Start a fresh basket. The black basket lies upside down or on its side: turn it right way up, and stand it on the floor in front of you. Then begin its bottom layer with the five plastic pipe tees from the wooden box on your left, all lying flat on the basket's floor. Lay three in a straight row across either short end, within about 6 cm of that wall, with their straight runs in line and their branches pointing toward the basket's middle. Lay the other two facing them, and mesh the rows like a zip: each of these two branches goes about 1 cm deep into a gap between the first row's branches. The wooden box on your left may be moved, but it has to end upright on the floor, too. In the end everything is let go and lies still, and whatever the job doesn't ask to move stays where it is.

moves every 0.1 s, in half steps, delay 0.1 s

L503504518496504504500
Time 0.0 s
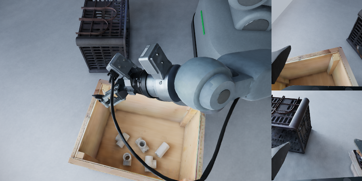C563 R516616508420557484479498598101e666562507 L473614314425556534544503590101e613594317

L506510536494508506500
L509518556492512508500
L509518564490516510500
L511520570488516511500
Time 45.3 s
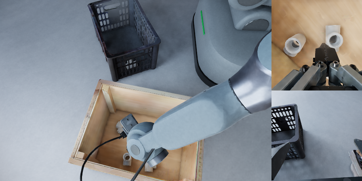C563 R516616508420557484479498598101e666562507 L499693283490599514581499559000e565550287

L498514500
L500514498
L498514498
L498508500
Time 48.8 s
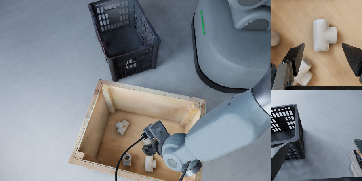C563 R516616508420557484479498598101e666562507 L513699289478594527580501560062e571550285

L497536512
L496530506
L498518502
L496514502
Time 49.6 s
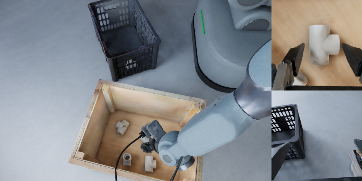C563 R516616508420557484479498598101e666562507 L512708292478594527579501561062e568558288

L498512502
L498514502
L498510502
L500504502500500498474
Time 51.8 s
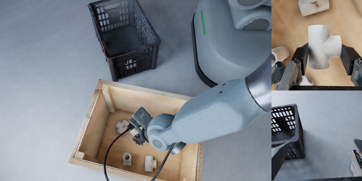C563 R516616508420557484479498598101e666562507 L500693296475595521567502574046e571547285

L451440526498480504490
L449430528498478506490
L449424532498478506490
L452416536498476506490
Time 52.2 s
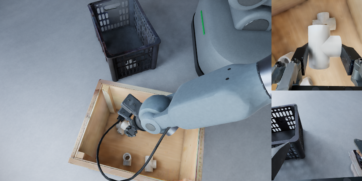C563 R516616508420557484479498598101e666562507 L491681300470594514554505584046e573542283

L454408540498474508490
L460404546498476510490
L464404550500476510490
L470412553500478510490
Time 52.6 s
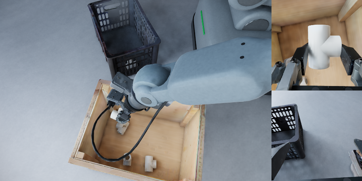C563 R516616508420557484479498598101e666562507 L483664307463593506537509593046e576535282

L473418555500480510490
L481432557502482508490
L483438555502484506490
L487450557502486504490
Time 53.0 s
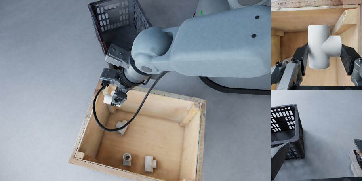C563 R516616508420557484479498598101e666562507 L478650317458591500521510597046e578533282

L485454563502486506490
L487464571504488504490
L487470575504490504490
L489478575504490504490
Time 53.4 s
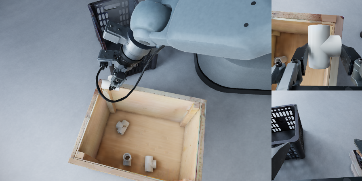C563 R516616508420557484479498598101e666562507 L476642329457590497510509599046e575536282

L492484576506490502490e476550511
L494490576506492502490e475554513
L498498576508492502490
L501504574508492500490
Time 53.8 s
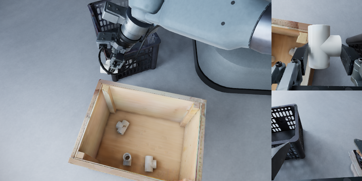C563 R516616508420557484479498598101e666562507 L475639344455589497503505600046e569545285

L499506572506492500490
L499508574506494500490
L501510574506496500490
L503514570506494500490
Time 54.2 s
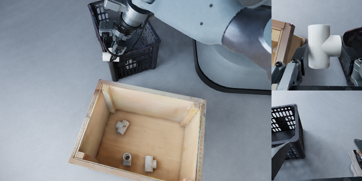C563 R516616508420557484479498598101e666562507 L475641359456590498498501600046e562555289

L505518570506494498490
L507522570506496498490
L505524566506494498490
L507528564504494498490
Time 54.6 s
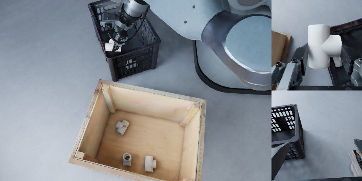C563 R516616508420557484479498598101e666562507 L476644373457590501495497600046e555565296

L511532564504494498490
L511536564504494498490
L511538560504494498490
L511542558502494496490
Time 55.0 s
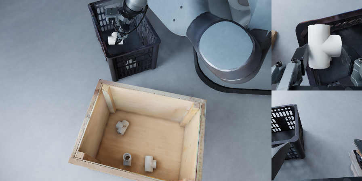C563 R516616508420557484479498598101e666562507 L477650387457590502491493599046e549575305

L513546553502492496490
L508554548500492496490
L510562540498490494490
L505570524496488494490
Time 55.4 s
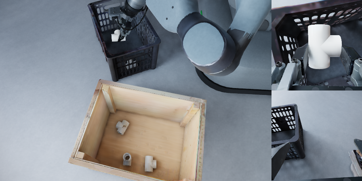C563 R516616508420557484479498598101e666562507 L478658398459591501486492599046e546584315

L503574512492486494490
L498578490488484493490e484522543
L495576482488484493490e484516539
L488572465488486493490
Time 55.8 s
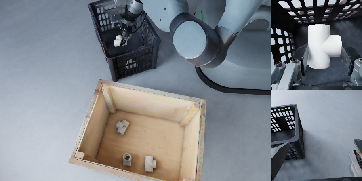C563 R516616508420557484479498598101e666562507 L479672401463593493477498597046e543590324

L488570465488486495490
L490570462488488495490
L495568470490490494490
L497546476494492496490
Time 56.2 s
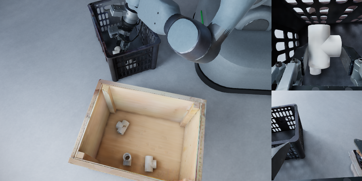C563 R516616508420557484479498598101e666562507 L476685395467593483469506595046e541593330

L499538482496494498490
L499538486
L501538488
L501532486496498498490
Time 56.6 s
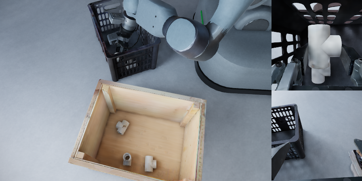C563 R516616508420557484479498598101e666562507 L475693393469593480466509594046e541595333

L502520492
L504516496
L502516496
L504520494e492496504
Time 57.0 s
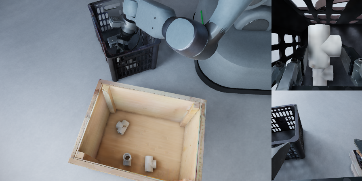C563 R516616508420557484479498598101e666562507 L475696392469593479466510593046e541595334

L502520494500498500490e492496504
L498516494
L498512494
L500508498
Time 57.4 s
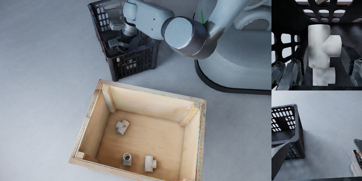C563 R516616508420557484479498598101e666562507 L475700391470593478465510593046e541595335

L500504498
hold
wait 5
L500510498496500504490
L500516496494500510490
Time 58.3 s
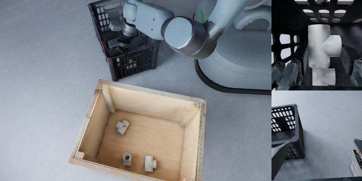C563 R516616508420557484479498598101e666562507 L475700391469592478465510593046e541595336

L504528500496500506490
L506530500
L500526498
L500518496
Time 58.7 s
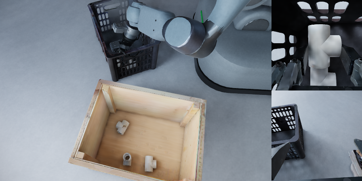C563 R516616508420557484479498598101e666562507 L475705391465591476464511593046e542597338

L502514496
L500514498
L500516500
L500512500
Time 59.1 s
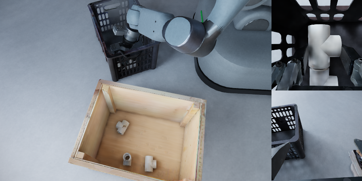C563 R516616508420557484479498598101e666562507 L475708391465591476464511593046e542598339

L502512498
L502512498
L502508498500500500514
L500502500500500500509
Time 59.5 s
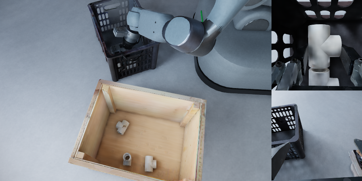C563 R516616508420557484479498598101e666562507 L475710390465591476464511593047e542598340

L500500500500500500506
hold
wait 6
L500486502
L502470502
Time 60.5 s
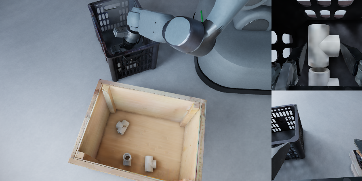C563 R516616508420557484479498598101e666562507 L475710391465591476464511593055e542598340

L502440506
L498416510504500500500
L491396530512502503500
L486384539516502505500
